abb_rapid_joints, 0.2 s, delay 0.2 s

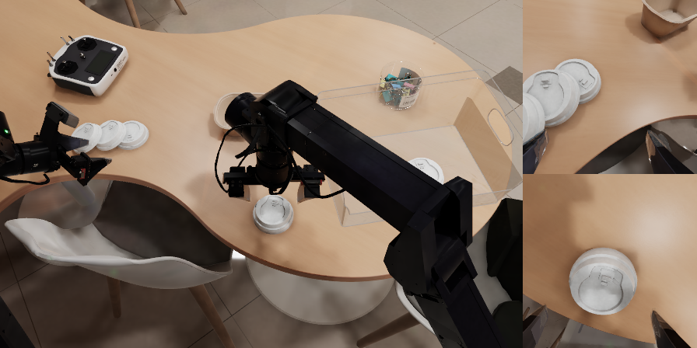R joints 41 138 136 -82 1 40, 373 11 72, 4 3 -100, 0 -100 -3, 87. L joints 23 121 89 -31 51 50, 494 385 69, 56 -58 -59, -65 -75 12, 87. Camera 2 2 699, 56 4 -83, 1 -100 -5
T_ROB_R: MoveAbsJ [41.1,138.4,135.6,-82.2,0.8,40.0], vmax, fine, tool0;
T_ROB_R: g_MoveTo 87.1;
T_ROB_L: MoveAbsJ [23.0,121.1,89.1,-30.6,50.9,50.1], vmax, fine, tool0;
T_ROB_L: g_MoveTo 87.2;

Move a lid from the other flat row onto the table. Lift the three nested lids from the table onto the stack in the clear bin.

T_ROB_R: MoveAbsJ [41.1,138.4,135.5,-82.2,0.8,40.0], vmax, fine, tool0;
T_ROB_R: g_MoveTo 87.8;
T_ROB_L: MoveAbsJ [28.2,133.3,108.1,-42.8,56.2,54.7], vmax, fine, tool0;
T_ROB_L: g_MoveTo 87.8;
